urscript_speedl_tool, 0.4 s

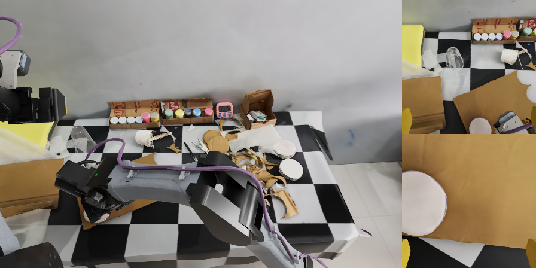R -232 650 327, -19 90 39, 84 -5 54, 87. L -342 362 387, -3 72 69, 100 -1 6, 93. Camera 723, 0 75 66, 100 0 0

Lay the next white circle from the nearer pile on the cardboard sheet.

speedl(in_tool([-0.034, 0.108, -0.018, -0.06, 0.00, 0.12]), a=5) # right
rq_move(16) # right
speedl(in_tool([0.000, 0.000, 0.000, 0.00, 0.00, 0.00]), a=5) # left
rq_move(0) # left
